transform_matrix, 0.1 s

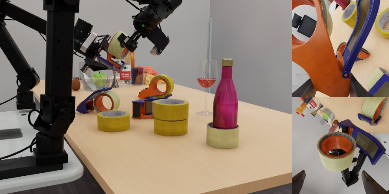R 303 -39 287, -6 93 -37, -70 -30 -64, 87. L 288 106 193, 56 -74 -38, -64 -9 -76, 44. Camera -103 -1048 288, 41 89 -18, 91 -42 0
right matrix: 0.707 -0.705 -0.060 0.303 -0.221 -0.301 0.928 -0.039 -0.672 -0.642 -0.368 0.287; gripper: 0.087
left matrix: -0.527 -0.643 0.555 0.288 -0.666 -0.093 -0.740 0.106 0.527 -0.760 -0.380 0.193; gripper: 0.044

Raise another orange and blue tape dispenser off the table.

right matrix: 0.710 -0.702 -0.049 0.304 -0.230 -0.298 0.926 -0.032 -0.665 -0.647 -0.373 0.284; gripper: 0.088
left matrix: -0.540 -0.625 0.564 0.290 -0.660 -0.103 -0.745 0.104 0.523 -0.774 -0.357 0.200; gripper: 0.000
